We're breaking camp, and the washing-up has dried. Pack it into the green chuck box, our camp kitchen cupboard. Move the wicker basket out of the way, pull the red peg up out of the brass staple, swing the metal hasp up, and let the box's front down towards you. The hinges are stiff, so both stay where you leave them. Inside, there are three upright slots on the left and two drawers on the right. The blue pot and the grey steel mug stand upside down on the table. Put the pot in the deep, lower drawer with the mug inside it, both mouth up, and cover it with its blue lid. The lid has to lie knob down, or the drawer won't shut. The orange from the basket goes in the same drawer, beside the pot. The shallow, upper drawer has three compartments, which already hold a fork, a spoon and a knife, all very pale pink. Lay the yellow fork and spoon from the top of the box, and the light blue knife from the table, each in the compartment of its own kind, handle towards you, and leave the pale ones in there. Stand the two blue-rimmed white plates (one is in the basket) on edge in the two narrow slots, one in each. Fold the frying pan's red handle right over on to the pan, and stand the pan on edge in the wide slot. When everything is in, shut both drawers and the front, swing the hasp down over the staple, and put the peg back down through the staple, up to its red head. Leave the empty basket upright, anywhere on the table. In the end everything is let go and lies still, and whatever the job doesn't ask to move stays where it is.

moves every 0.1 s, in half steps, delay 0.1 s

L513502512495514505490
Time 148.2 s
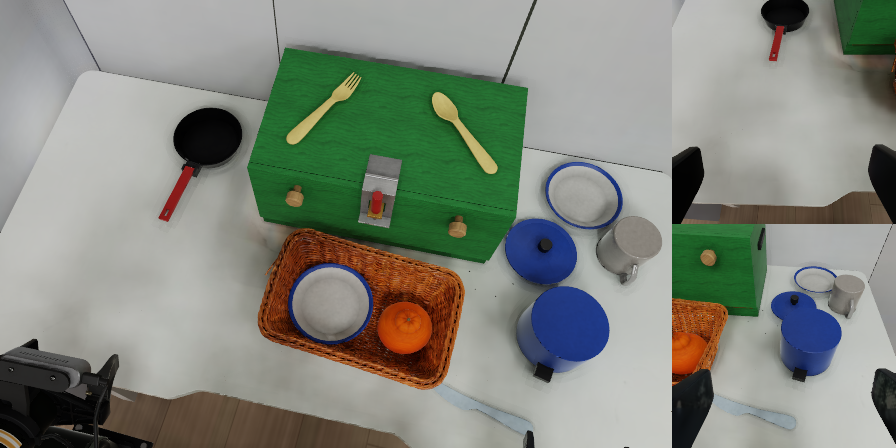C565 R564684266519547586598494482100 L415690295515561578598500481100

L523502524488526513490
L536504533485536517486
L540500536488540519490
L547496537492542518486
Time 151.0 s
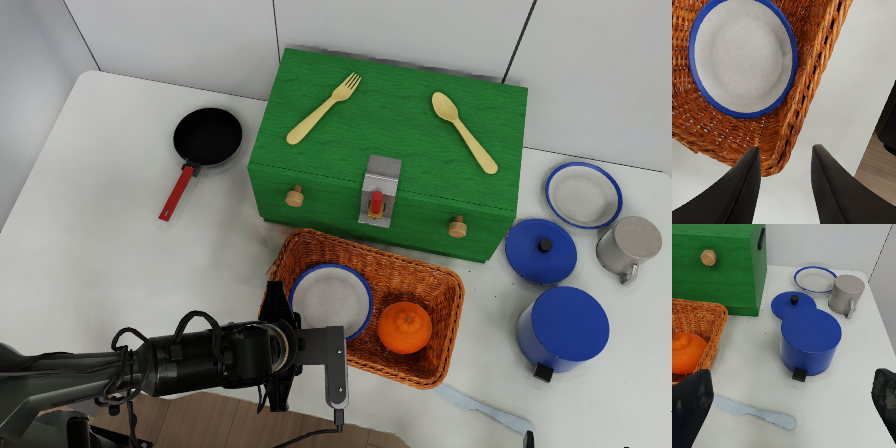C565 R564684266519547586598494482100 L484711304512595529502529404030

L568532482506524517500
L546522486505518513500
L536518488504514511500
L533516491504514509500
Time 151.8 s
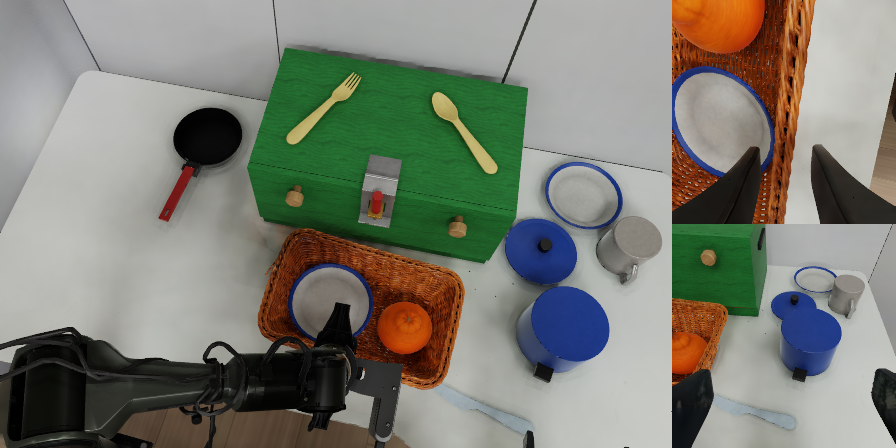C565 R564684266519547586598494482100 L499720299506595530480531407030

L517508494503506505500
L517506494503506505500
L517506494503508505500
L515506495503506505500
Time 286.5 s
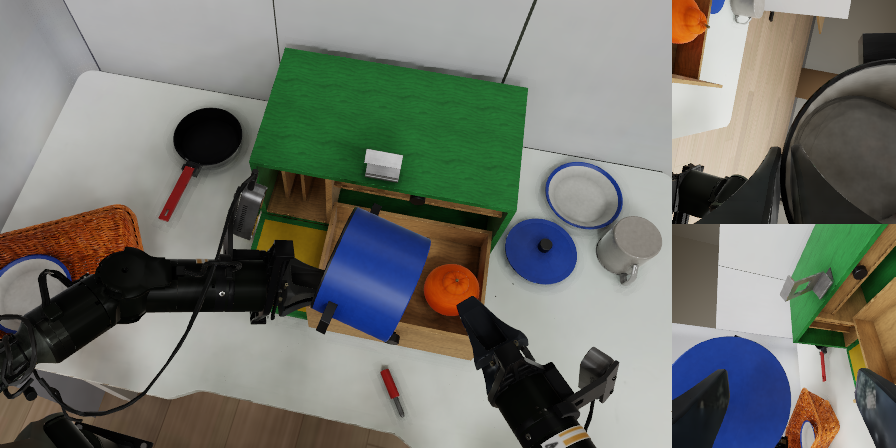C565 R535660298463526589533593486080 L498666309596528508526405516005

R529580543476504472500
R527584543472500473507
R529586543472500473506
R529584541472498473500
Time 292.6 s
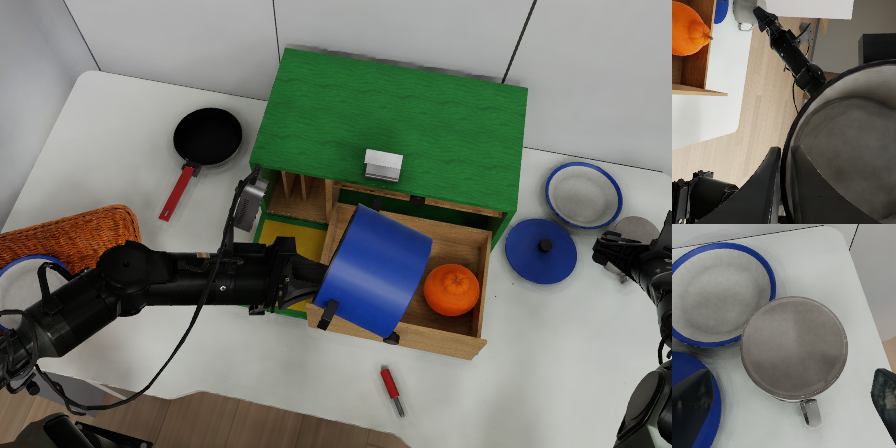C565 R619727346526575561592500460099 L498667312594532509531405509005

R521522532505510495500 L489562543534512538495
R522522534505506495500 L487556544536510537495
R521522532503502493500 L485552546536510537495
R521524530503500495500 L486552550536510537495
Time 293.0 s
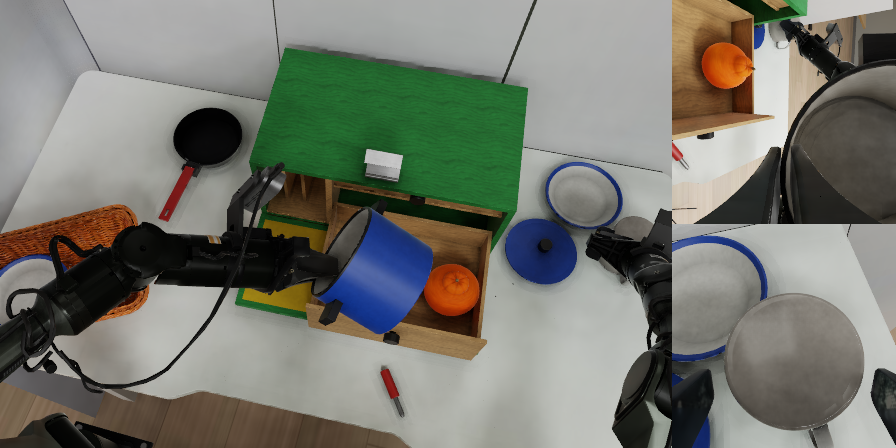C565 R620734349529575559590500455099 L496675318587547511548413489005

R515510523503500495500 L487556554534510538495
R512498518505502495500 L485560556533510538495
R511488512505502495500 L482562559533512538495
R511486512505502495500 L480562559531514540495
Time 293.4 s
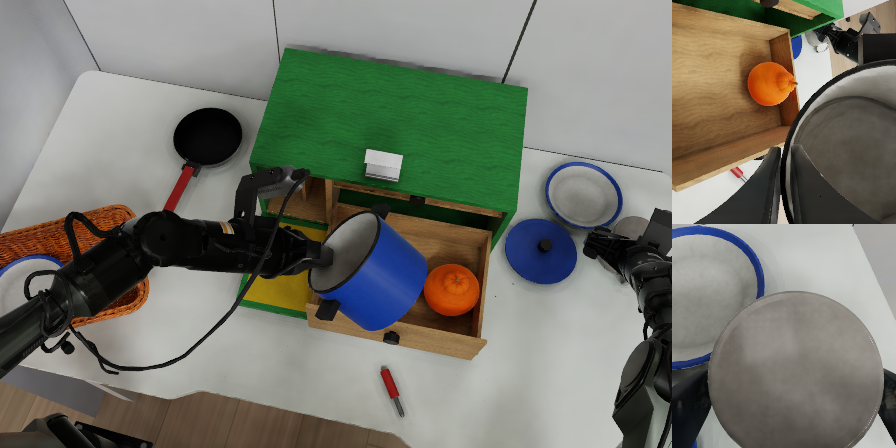C565 R621738351529576559590500456099 L494682325578561514562427471005

R510486510505500495500 L477552558533514540495
R510486510505500495500 L475544554533516538495
R508488509504500497466 L476528552534514536495
R505494505502500500466 L478518550534514536495
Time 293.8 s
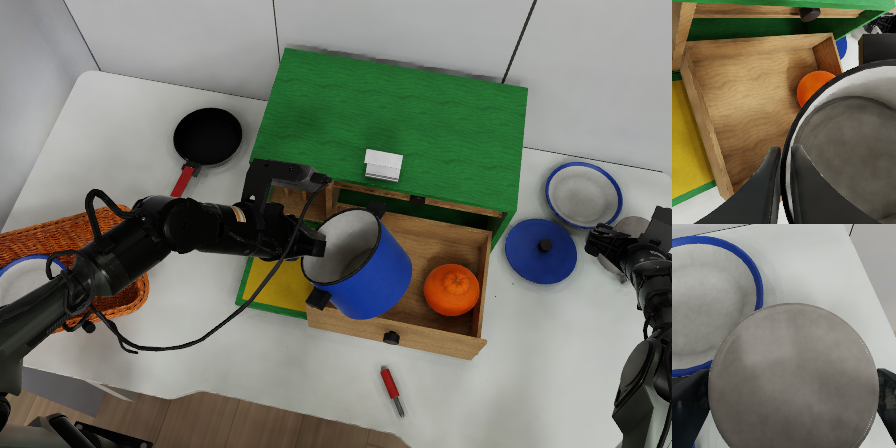C565 R622737353531574560590499455093 L491688334566572520571448454005

R502498502502500500479 L488508550538514533495
R500500500500500500487 L500506547537514531495
R500498500500500500487 L527520541534512534495
R500498500500500500487 L543532540531510532495
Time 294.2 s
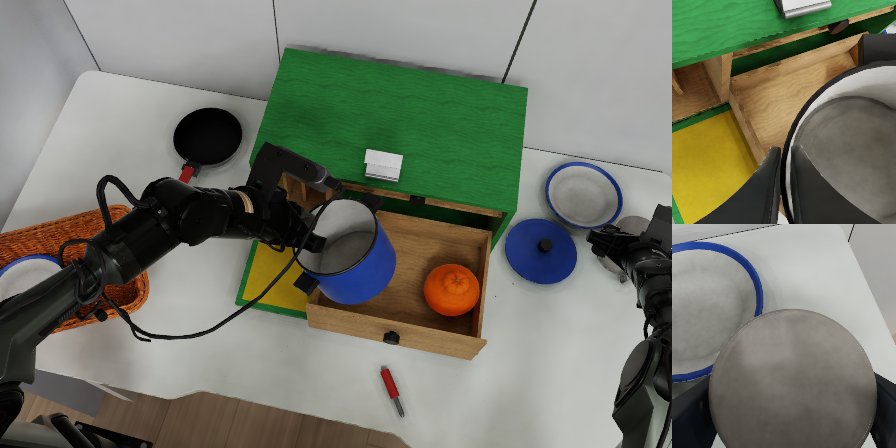C565 R623737353531574560590499455080 L489689341555578530574472439005

L539530529521506524495
L535530521516504517495
L534526515513504512495
L535526511510504508495
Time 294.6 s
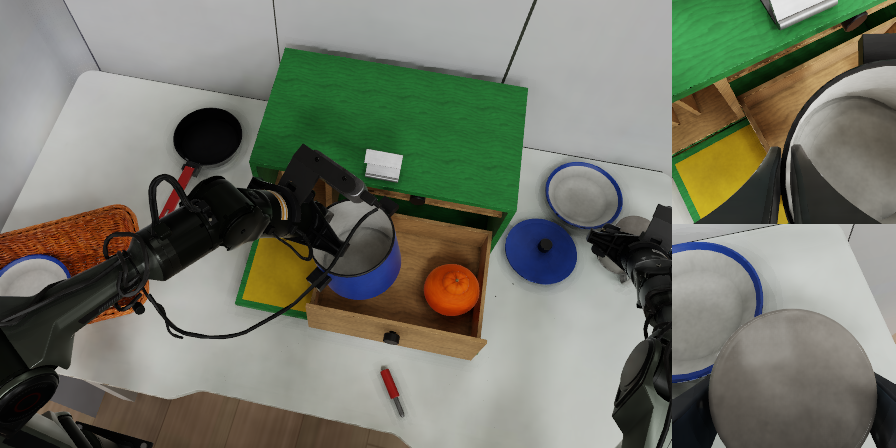C565 R623737353531574560589499455080 L494694345545582536574489433005

L533526509510502508495
L529520510509502506495
L527514511509502504495
L524512509509502502495
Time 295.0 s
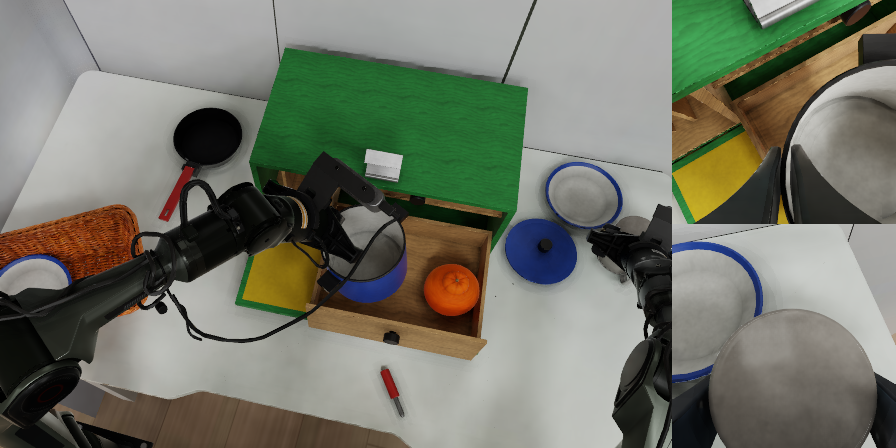C565 R623737353531574560589499455080 L498698346541583537573495432005

L524512507507502503495
L524512507507502503495
L522512508507502503495
L516508507506502501495
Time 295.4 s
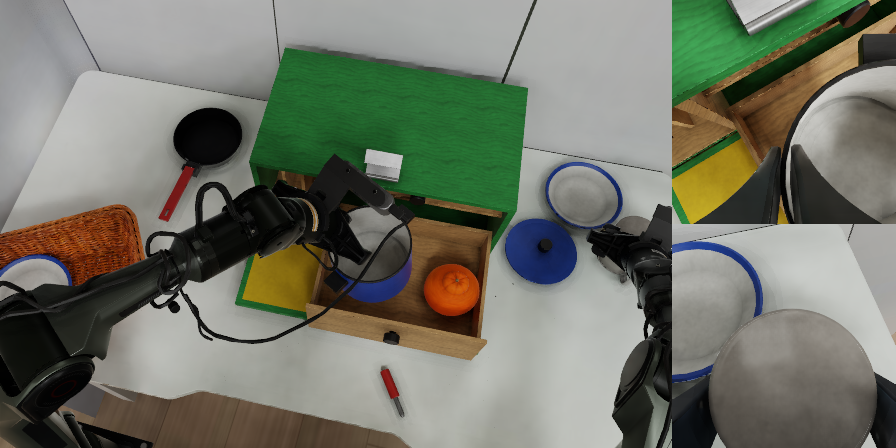C565 R623737353531574560589499455080 L501700346539584538573497431005

L511506504
L509502504
L511502504
L511502504
L509502504
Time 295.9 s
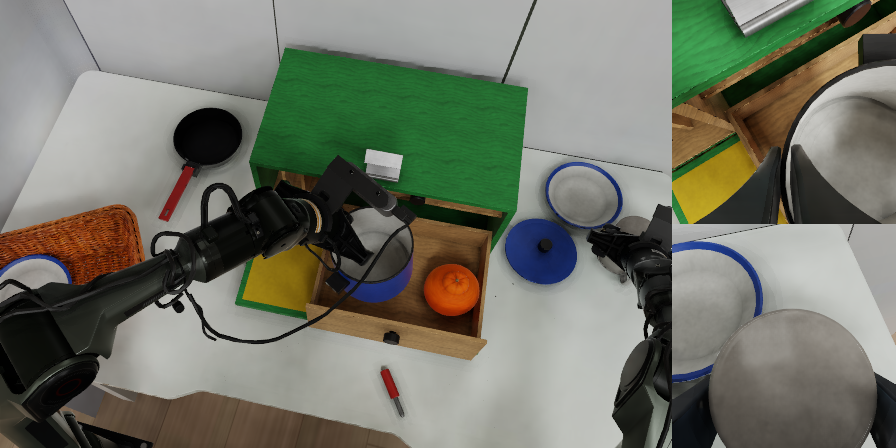C565 R623737353531574560589499455080 L501700347539584539572498431005

L509502502
L504502501
hold
hold
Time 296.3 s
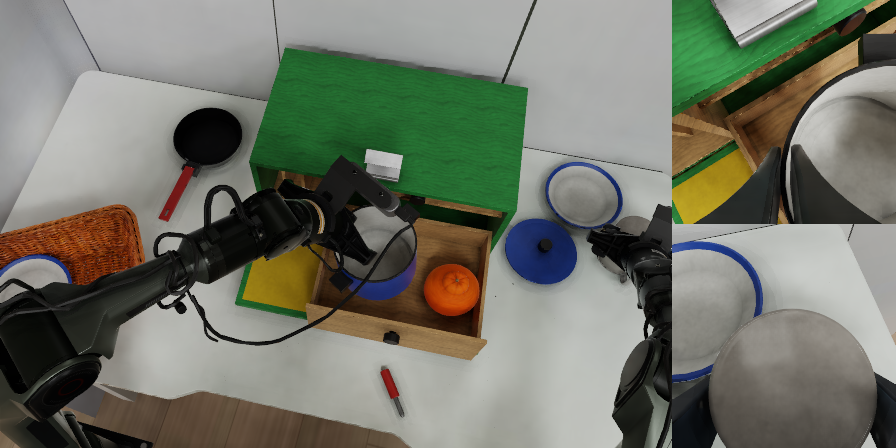C565 R623737353531574560589499455080 L503700347540583540572499431005

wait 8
L500516500498494502495
L502534502499490504495
L502548502499490504495
L502554502500494502495
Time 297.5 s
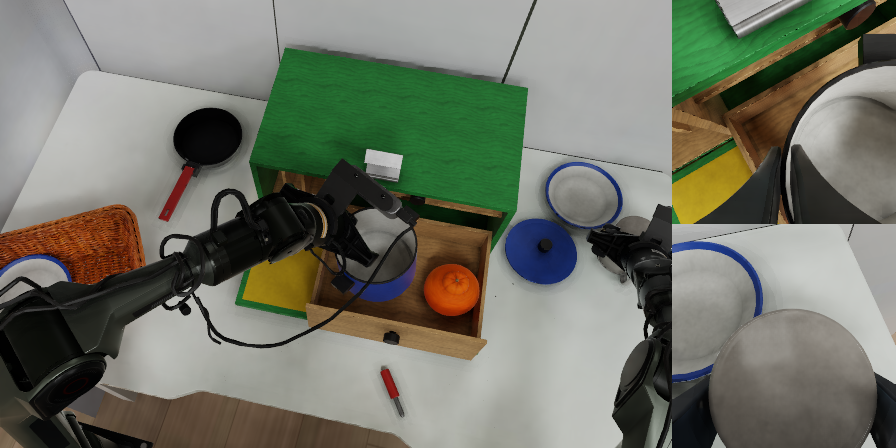C565 R623737353531574560589499455080 L503704347537583541574500433005

L500550502
L502544502
L502528502
L500522502
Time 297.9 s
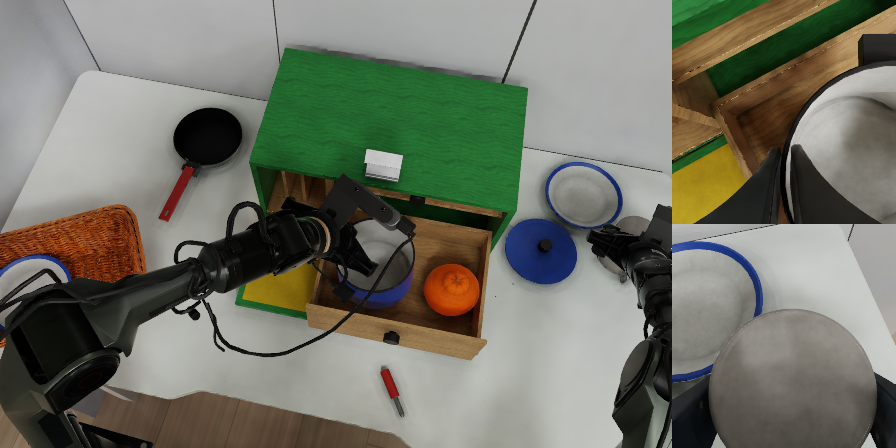C565 R623737353531574560589499455080 L503712347536584541575500434005

L500520502
L501518504
L501514504
L498514502
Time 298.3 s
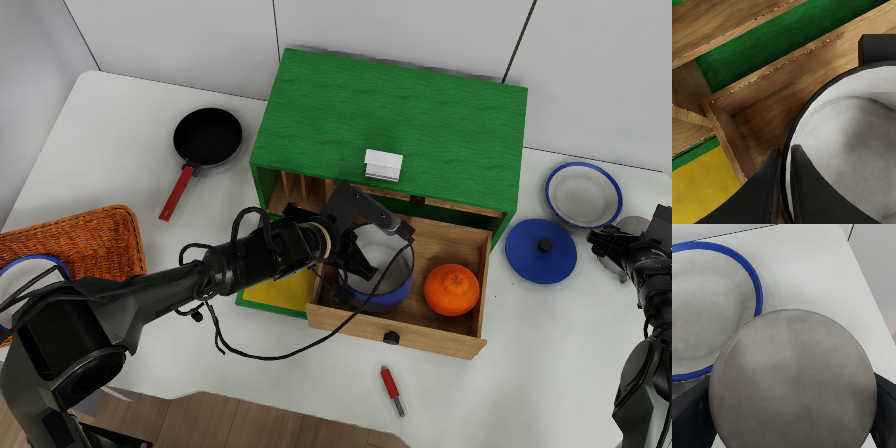C565 R623737353531574560589499455080 L503716347536584541575500434005

L498514502
L498516502
L498518502
L497512505
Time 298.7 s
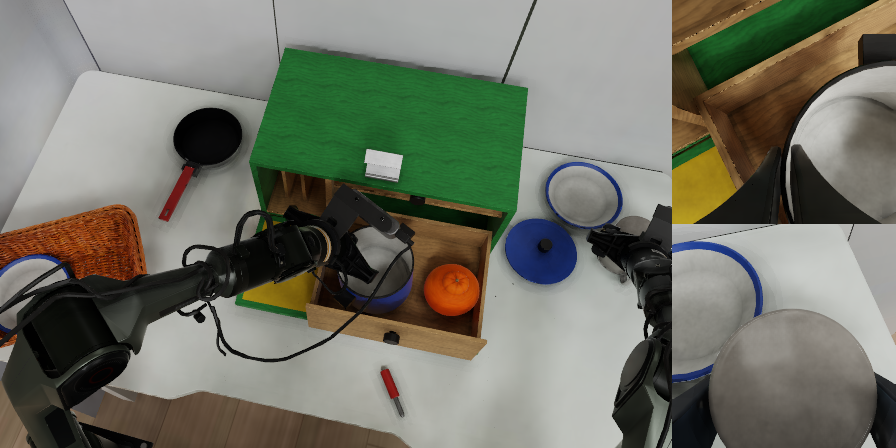C565 R623737353531574560589499455080 L503718347536583542575500434005

L496508503
L496508501
L494508501
L494508501
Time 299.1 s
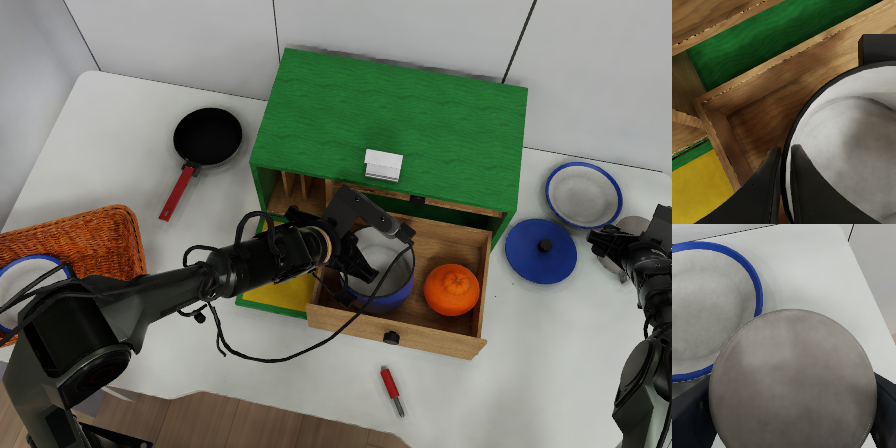C565 R623737353531574560589499455080 L503718347537583542575500434005

L494508501
L494508501
L494508501
L494508501
L496506501
R500484500502500500490 L496506501498500502514
R500468500 L496506501498500502513
R496454499504500501490 L496506501498500502510
R489448498503500505490 L496502499
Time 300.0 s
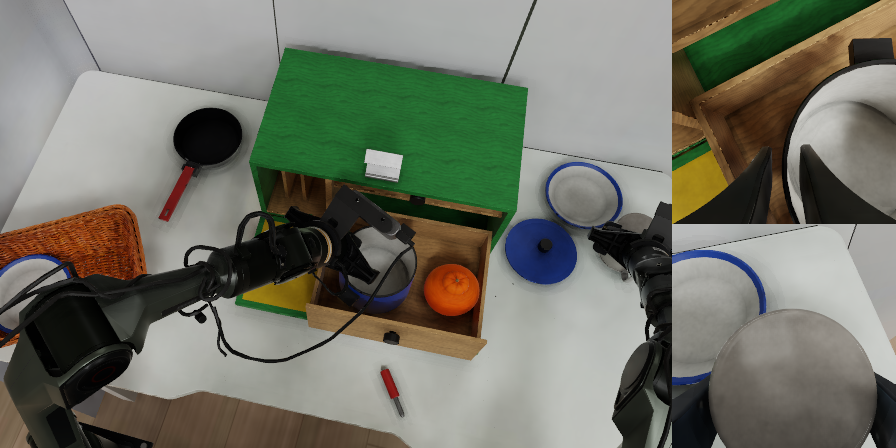C565 R622733353531573561590499456080 L503719347537583542575500434016

R468442494503500514490 L493470495
R449436492503500522490 L490442492
R439432490505498525490 L481430490498498500500
R432436488506498527490 L480426490498496498500
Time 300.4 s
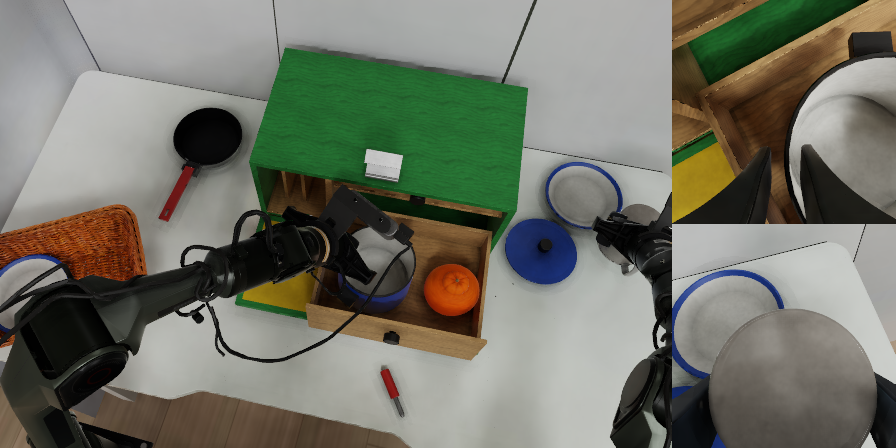C565 R618723352525574563590507456080 L502717346535584541575501434017

R430444486504498528490 L481430490497496496500
R449468488503500522490 L489450494
R450468486503502524490 L474462491493494495500
R446462485503500524490 L458468486486490493500
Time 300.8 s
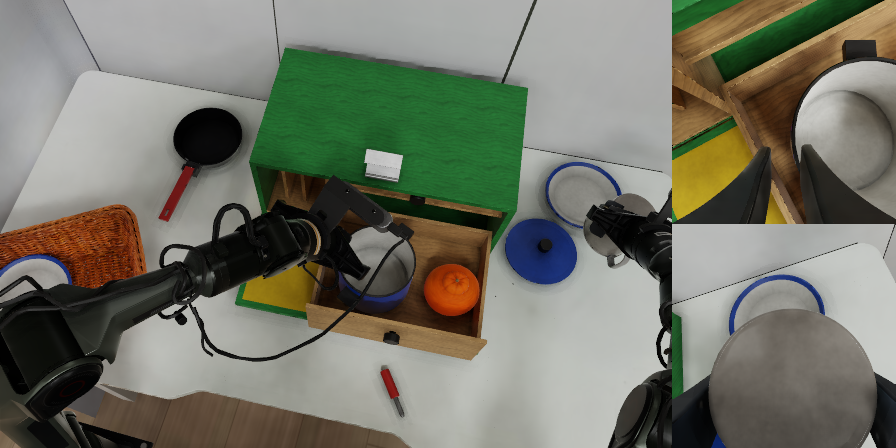C565 R608712351515574565589519458080 L499709344535585540576500435017

R437452483504500530490 L443472479482488494500
R452464488503500522490 L455480481487492495500
R452464486503500522490 L453488473484492493500
R447460482503500524490 L447490464480490490500
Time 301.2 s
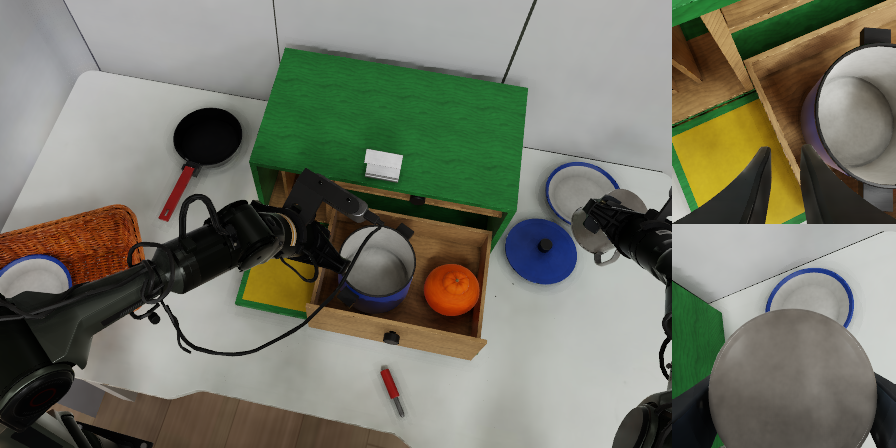C565 R601704349506574567586530459080 L491706343535587536580492440017

R436448479506500527490 L438490456475488489500
R450462484505500522490 L454490467482490492500
R450464484503500524490 L464490463483492487500
R445462481503498526490 L466488454482492483500
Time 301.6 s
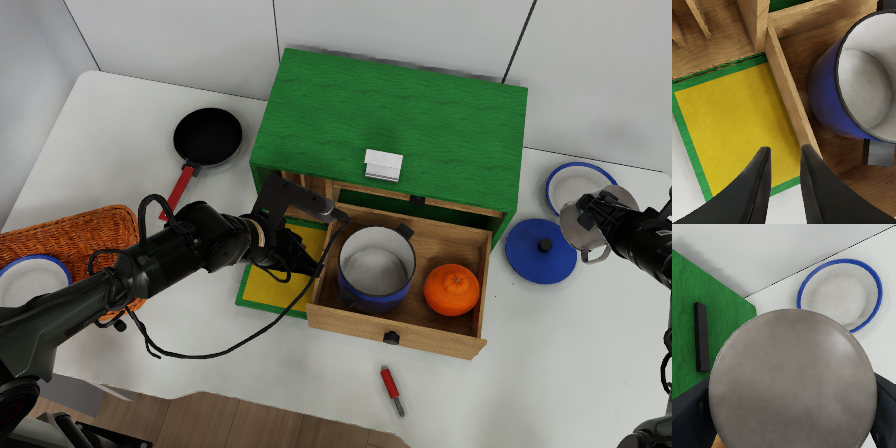C565 R593695346498572569582540460080 L482706337537589528583482447017

R436452479504498530490 L461486443479492480500
R450464484503498524490 L473486459485494485500
R446466485503498524490 L485484456486496482500
R439464484503498526490 L491482449489496478500
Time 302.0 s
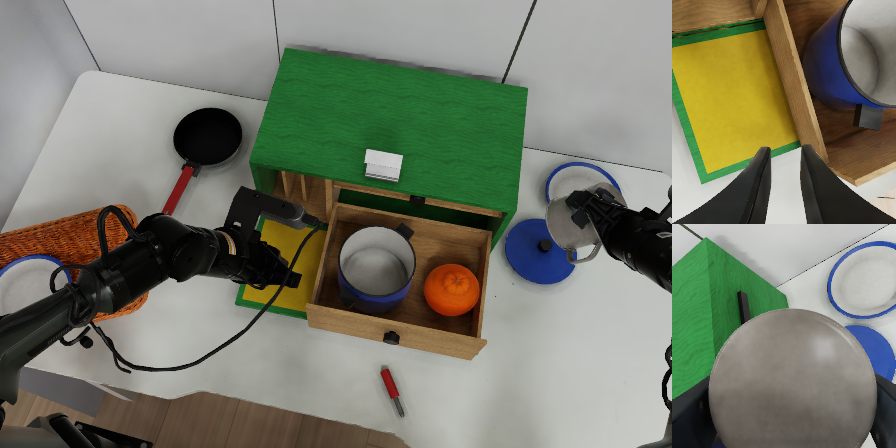C565 R585687343489570571578551462080 L476705330543588522584471454017

R426456481504496530490 L493482438488496472500
R444470487503498524490 L499482457493498477500
R440474488501496526490 L513480467501500477500
R432476488502496530490 L524478468507502476500
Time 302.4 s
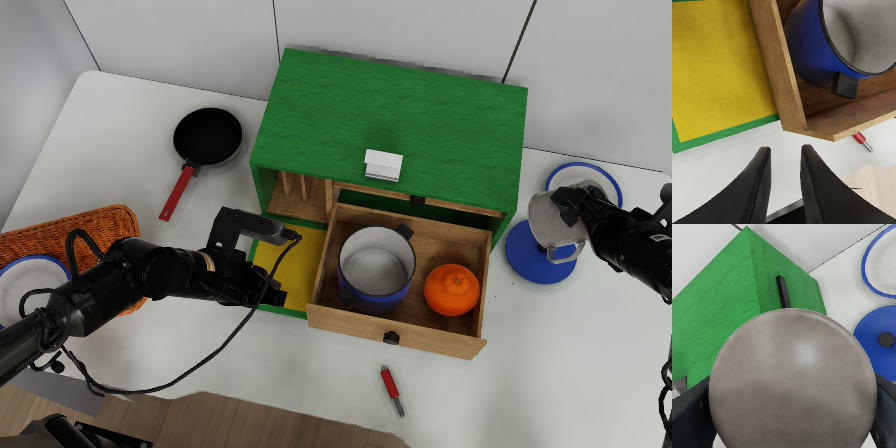C565 R577680340480566572572560465080 L474704322552584517581459457017

R419470484501494535490 L531476463510502471500
R439478490501496526490 L526480470508502478500
R435482493499496527490 L534482478515504483500
R427484493498496531490 L541482483523506483500
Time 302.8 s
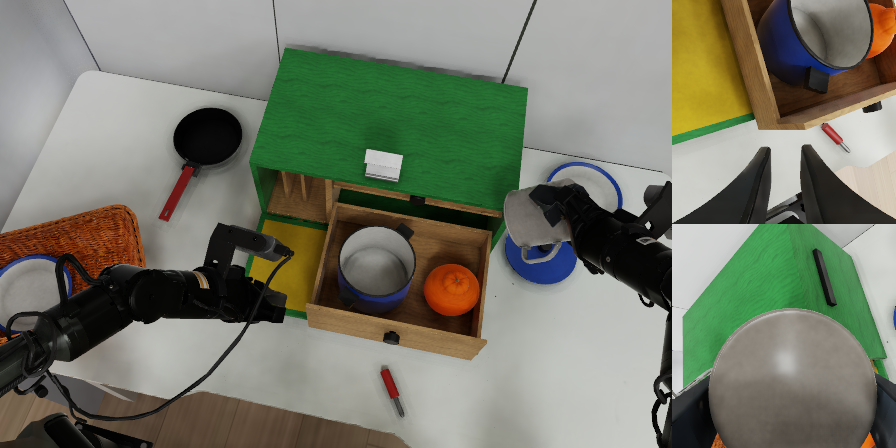C565 R567675338469562572564570468080 L477703317561577520576452456017

R414482491499494535490 L548482484527508482500
R409482493498492537490 L549482490531506483500
R407484495498492539490 L552480493534506487500
R411488496496492538490 L549480498532506489500
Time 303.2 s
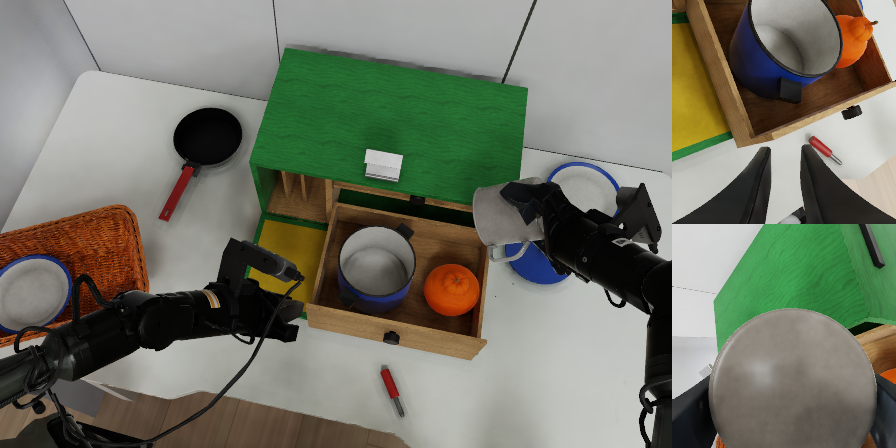C565 R554671337458556571553579469080 L484702314567569528570453446017

R409488497496492538490 L547482500532506489500
R407488497494490538490 L546486503533506491500
R413488496495492536490 L543486501532506489500
R413486496493492536490 L540482504532504487500
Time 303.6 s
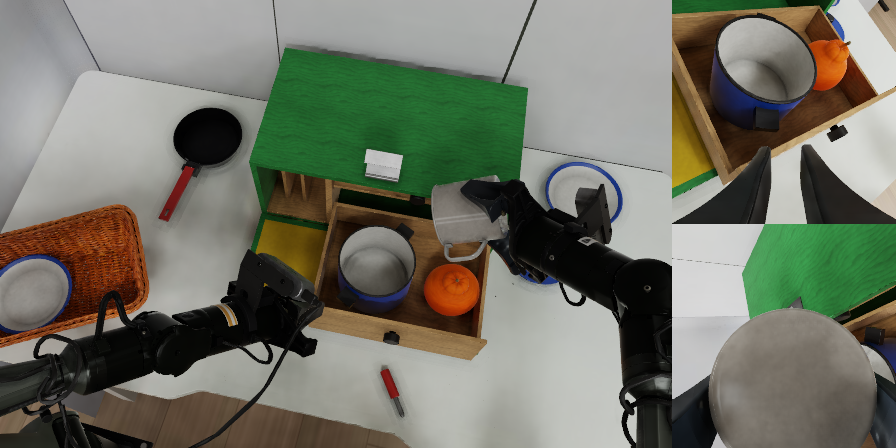C565 R540668336444548567540587470080 L491700315571560537567461436017

R414486498491492537490 L540478504532504485500
R420486498493494534490 L537476502532504485500
R420484498491496537490 L528474508531502481500
R420486498489496537490 L517474515530500479500
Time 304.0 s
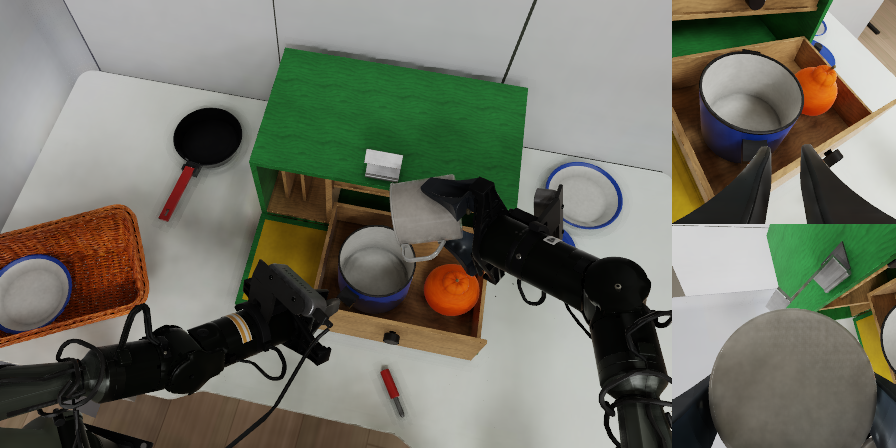C565 R526664334432539562526592471080 L496699316575548546563468429017

R424486500489494535490 L513474516528500480500
R424484498487494535490 L495474524522496479500
R423482496485494536490 L474474534517492476500
R429482494485494534490 L465478538514490477500
